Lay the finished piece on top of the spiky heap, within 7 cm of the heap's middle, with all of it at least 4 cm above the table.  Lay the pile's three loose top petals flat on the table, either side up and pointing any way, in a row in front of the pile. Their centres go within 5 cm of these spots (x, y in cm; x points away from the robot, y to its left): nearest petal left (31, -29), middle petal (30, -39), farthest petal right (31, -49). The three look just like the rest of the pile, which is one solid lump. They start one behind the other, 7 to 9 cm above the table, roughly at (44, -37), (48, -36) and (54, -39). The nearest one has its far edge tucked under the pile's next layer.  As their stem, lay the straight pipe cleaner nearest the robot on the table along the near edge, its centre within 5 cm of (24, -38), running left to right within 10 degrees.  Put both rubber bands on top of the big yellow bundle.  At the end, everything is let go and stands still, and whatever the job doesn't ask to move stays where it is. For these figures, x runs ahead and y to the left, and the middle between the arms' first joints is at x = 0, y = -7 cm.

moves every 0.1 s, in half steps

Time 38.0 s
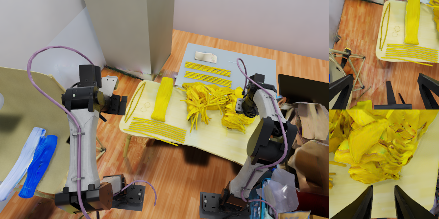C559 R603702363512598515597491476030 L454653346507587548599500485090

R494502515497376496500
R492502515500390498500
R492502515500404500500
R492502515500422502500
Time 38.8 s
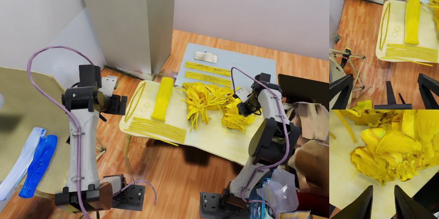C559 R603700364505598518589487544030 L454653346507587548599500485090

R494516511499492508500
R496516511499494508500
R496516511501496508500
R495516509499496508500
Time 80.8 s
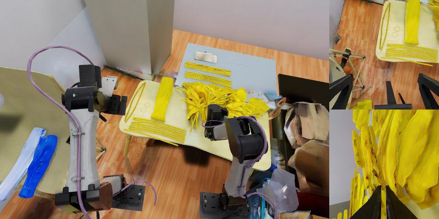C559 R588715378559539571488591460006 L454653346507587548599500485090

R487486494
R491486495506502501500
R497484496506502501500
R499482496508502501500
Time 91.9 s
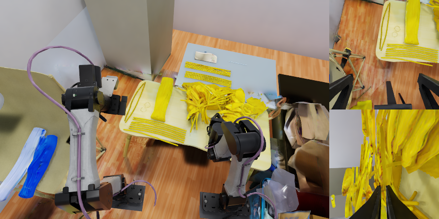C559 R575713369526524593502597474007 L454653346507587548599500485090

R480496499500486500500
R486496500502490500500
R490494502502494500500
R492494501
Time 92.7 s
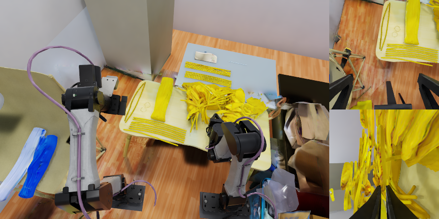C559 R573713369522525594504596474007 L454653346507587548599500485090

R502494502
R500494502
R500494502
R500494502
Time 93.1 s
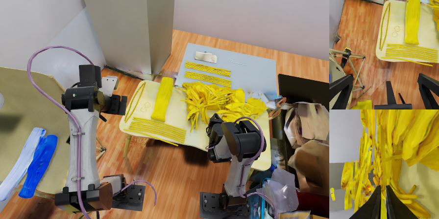C559 R573713369521525595504596474007 L454653346507587548599500485090

R502496502
R500496502
hold
hold
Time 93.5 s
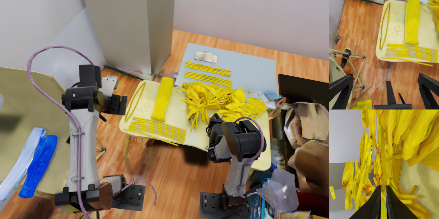C559 R573712369521524595504597474007 L454653346507587548599500485090

hold
R495492485
R489488469
R484490448494500501500
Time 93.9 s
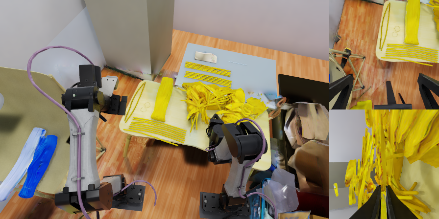C559 R572711366520524595504597475007 L454653346507587548599500485090

R482492436488500500500
R482506414465500499500
R485524395443500497500
R487552383424500496500
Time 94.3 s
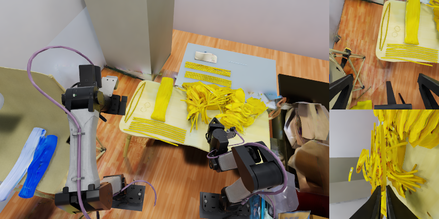C559 R566701356516528595504596471007 L454653346507587548599500485090

R492588372410500492500
R500630372401500488500
R505636378402500485500
R509614403425504488500
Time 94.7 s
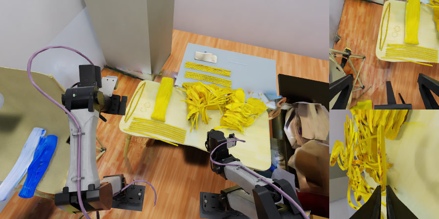C559 R564710341514558581508580441007 L454653346507587548599500485090

R509590428448504492500
R510572450467506493500
R511560466479506495500
R510554472483506497500
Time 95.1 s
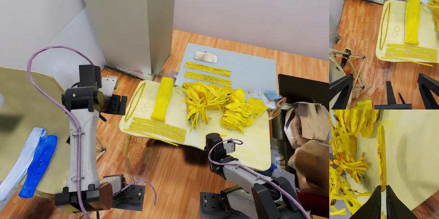C559 R564718335515568571510571430006 L454653346507587548599500485090

R511542478489506496500
R506526487493504497500
R506518489495504497500
R508518489493506497500
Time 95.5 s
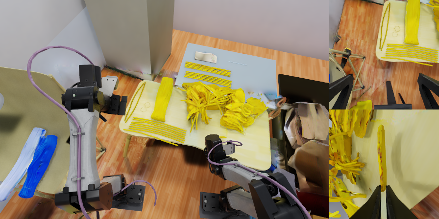C559 R564720335515569571510570430006 L454653346507587548599500485090

R508520487493506497500
R510520486491506497500
R510520486491504497500
R510516486493504495500
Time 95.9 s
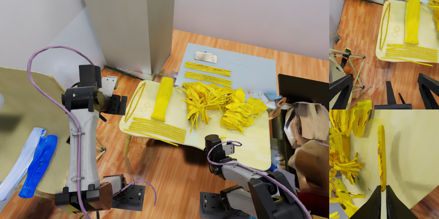C559 R564721334515569570509570429006 L454653346507587548599500485090

R508514489493504497500
R507508493495504497500
R503506495
R501502496
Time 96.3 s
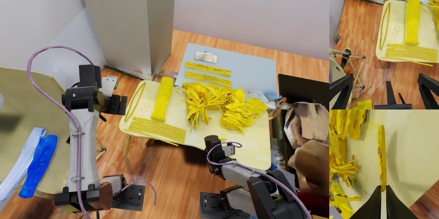C559 R565722333518571569509568427006 L454653346507587548599500485090

hold
hold
hold
R498498502
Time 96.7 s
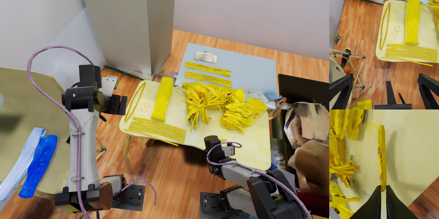C559 R565723333518571568509568427006 L454653346507587548599500485090

R498498502
R498498502
R498498502
R499496504
R500498502
R498498502500498500516
R500498502500498500516
R498498502500498502509
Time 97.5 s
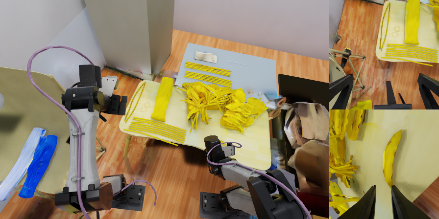C559 R565723333518571568509568427022 L454653346507587548599500485090

hold
R498498502
R496498503
R498498502
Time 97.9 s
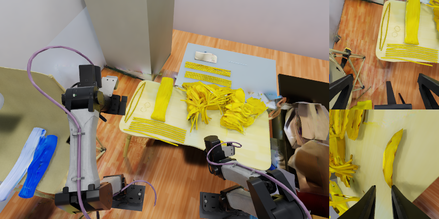C559 R565723333518571568510567427022 L454653346507587548599500485090

hold
R497486492
R493476481
R499460482494498499500
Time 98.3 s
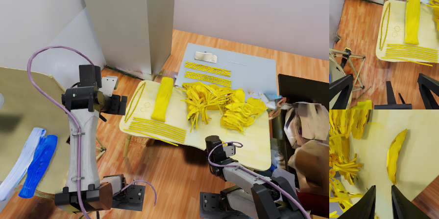C559 R564719332516570570510569429022 L454653346507587548599500485090

R510454484485496496500
R529444505468490493500
R544438521456484491500
R559450549444474489500
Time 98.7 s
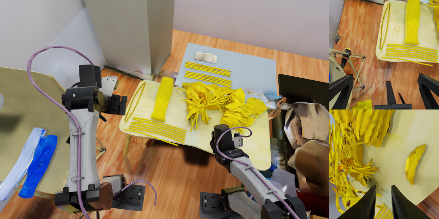C559 R570705339517574565511564424022 L454653346507587548599500485090

R561468567434464490500
R563492577428458493500
R560496582428454495500
R555502578431454497500
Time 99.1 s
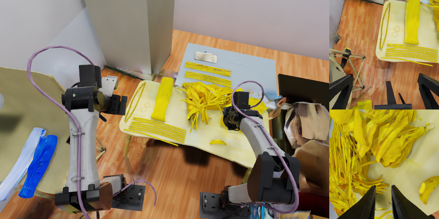C559 R584697359513589544524540412022 L454653346507587548599500485090

R554510574433456497500
R547522555435462498500
R541530542439468500500
R532532521443474501500
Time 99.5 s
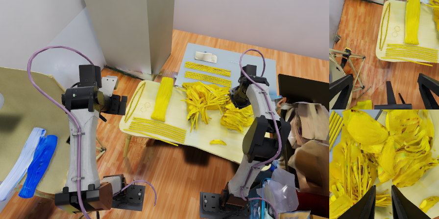C559 R594696377510596525540519410022 L454653346507587548599500485090

R526530512449478500500
R517530495456484501500
R514530484462488500500
R505528469468494501500
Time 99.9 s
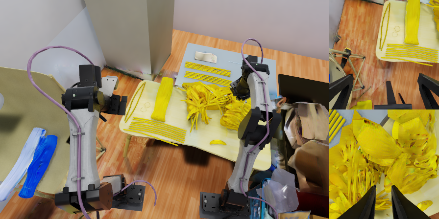C559 R597696384509598515548509413022 L454653346507587548599500485090

R503528465474498500500
R503528467478500500500
R504526477482502499500
R505524483486502498500
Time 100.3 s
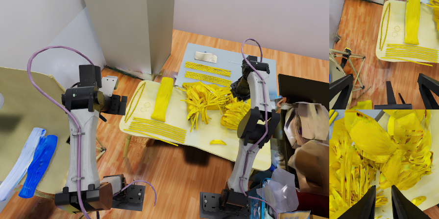C559 R597696381508599510549505413022 L454653346507587548599500485090

R506526485488502498500
R504524485488502498500
R502518489492502499500
R501512492494502499500
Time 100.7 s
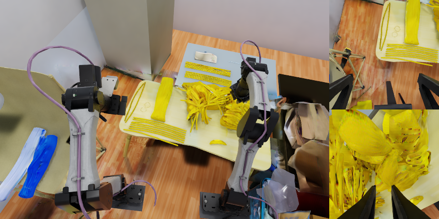C559 R598699380509599505549500413022 L454653346507587548599500485090

R500504498
hold
hold
hold
hold
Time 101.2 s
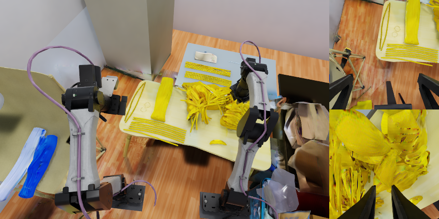C559 R598700379509599504549499413022 L454653346507587548599500485090

R500510502497504492524
R503520504491508483524
R507530505486510474513
R503532508485512470500
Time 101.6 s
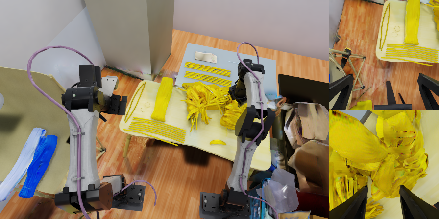C559 R599703380515599500545493411045 L454653346507587548599500485090

R501524504488510476500
R504516497493508483500
R507510495496504488500
R505512495499502492500
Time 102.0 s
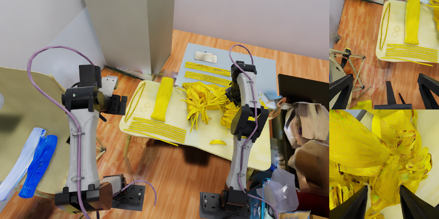C559 R599708380524597493541483410045 L454653346507587548599500485090

R504512499
R503506504
R499502506
R497500507
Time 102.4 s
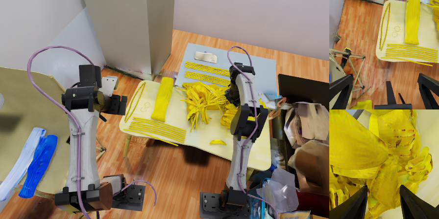C559 R599709379527596492541481411045 L454653346507587548599500485090

R497500507
R497500507
R497500507
R497500507
R499500506
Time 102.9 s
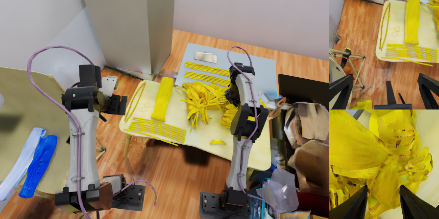C559 R599709379527596492541481411045 L454653346507587548599500485090

R499500506
R499500504
hold
R499500506
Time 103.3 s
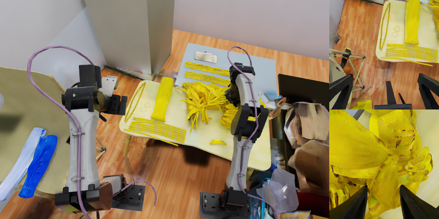C559 R599709379527596493540482410045 L454653346507587548599500485090

R499500508
R499500508
R500500510
R499502506
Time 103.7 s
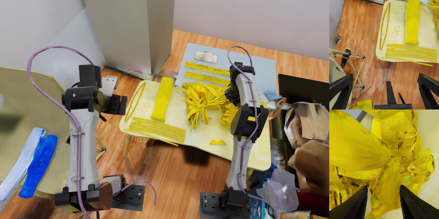C559 R600709380527596494540483410045 L454653346507587548599500485090

hold
hold
R498502502498500502480
R498502500498500502480
